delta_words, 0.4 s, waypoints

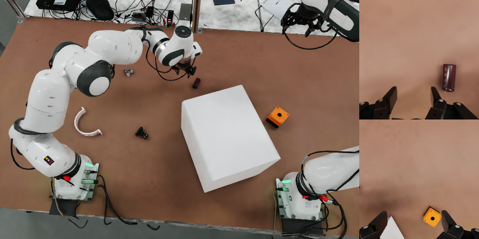R 481 711 737, 2 100 5, 99 -1 -16, 89. L 30 1048 782, 4 99 13, 94 1 -34, 59. Camera 1134, 1 90 43, 100 -1 0

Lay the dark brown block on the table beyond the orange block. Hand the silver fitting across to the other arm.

R left 63 down 57 away 6 cw 3 close 5 L left 69 up 4 away 10 ccw 7 tipright 1 open 7
